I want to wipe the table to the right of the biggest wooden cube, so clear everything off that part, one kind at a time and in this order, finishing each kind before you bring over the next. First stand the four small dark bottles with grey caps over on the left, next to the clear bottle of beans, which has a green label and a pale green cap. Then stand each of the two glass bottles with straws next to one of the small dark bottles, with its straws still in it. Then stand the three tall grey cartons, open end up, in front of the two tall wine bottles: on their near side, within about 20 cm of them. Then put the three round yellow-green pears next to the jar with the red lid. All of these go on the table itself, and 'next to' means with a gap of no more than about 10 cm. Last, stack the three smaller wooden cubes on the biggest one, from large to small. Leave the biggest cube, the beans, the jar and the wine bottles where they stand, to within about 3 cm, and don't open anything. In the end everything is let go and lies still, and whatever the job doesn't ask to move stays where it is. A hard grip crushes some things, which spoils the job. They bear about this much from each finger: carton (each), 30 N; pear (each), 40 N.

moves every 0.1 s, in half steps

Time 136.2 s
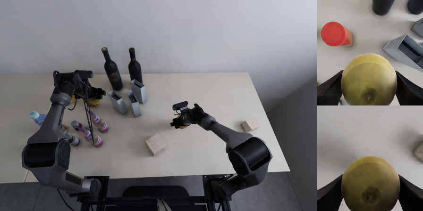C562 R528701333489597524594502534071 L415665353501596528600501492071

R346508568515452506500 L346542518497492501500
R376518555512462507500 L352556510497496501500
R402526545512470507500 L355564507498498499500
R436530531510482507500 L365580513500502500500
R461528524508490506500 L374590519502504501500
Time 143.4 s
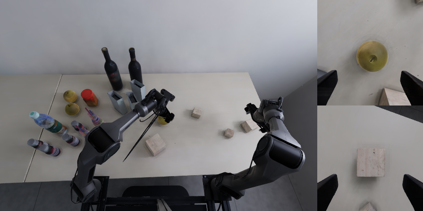C562 R632690328530594514535503406099 L504687337513598516572501431099

R505502502 L514498504
R504502502 L512494503
L510494502
L508496501
L508498501
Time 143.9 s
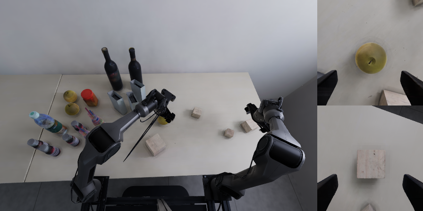C562 R633690328530594514535503406099 L506687338514598517572501431099

L504498500
hold
hold
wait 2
L501520503
L505542504
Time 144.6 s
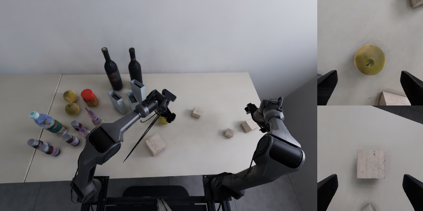C562 R633690328531594514535503406099 L506687338515597518572501430099

L508570508
L509592510
L509596510
L510590511
L509568508
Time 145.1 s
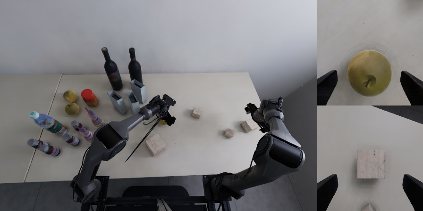C562 R633690328531594514535503406099 L508703340515597518572501430099

L506552507
L503532503
L500518500
L498510499
L496508498
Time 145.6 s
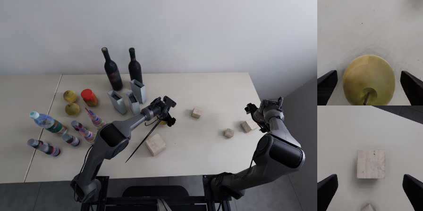C562 R633690328531594514535503406099 L509707341516597518571501430099

L496508498
L496508498
L496508498
L496506498
L498504499
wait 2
